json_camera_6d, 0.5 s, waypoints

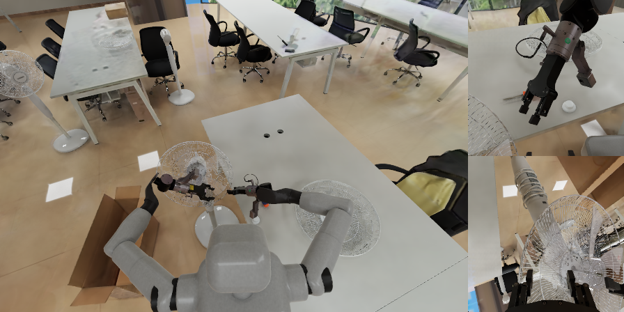R -7 195 1186, -64 10 76, -74 19 -65, 48. L -121 203 1124, 85 28 44, 8 76 -64, 50. Camera 1189, -3 -65 -76
{"right": {"position": [-0.007, 0.195, 1.186], "rotation": [0.211, 0.976, 0.054, -0.735, 0.195, -0.649], "gripper": 0.048}, "left": {"position": [-0.121, 0.203, 1.124], "rotation": [0.514, -0.581, -0.631, 0.077, 0.764, -0.640], "gripper": 0.050}}

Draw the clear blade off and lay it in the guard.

{"right": {"position": [-0.139, 0.220, 1.205], "rotation": [-0.075, 0.960, 0.269, -0.386, 0.221, -0.896], "gripper": 0.041}, "left": {"position": [-0.254, 0.153, 1.123], "rotation": [0.055, -0.853, -0.520, 0.416, 0.493, -0.764], "gripper": 0.045}}
